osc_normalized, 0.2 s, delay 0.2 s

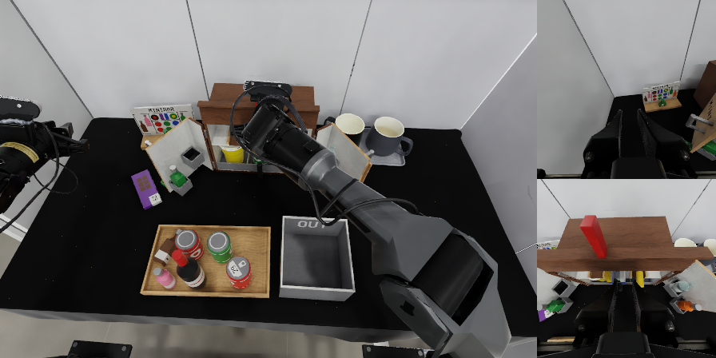R 439 -43 213, 70 1 -71, -3 -100 -4, 23. L 401 367 258, 90 18 -39, 9 -97 -23, 23. Camera 21 -49 638, 57 1 -82, 2 -100 0

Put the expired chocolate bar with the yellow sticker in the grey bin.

[0.027, 0.066, -0.023, -0.003, -0.035, 0.004, 0.52, -0.121, -0.078, -0.047, -0.075, 0.117, -0.024, 0.51]
